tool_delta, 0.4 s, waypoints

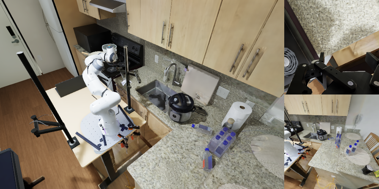R -298 967 1586, 16 96 25, 20 21 -96, 88. Camera 1353, 0 66 75, 100 0 0

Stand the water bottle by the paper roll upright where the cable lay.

R618527340504498551500
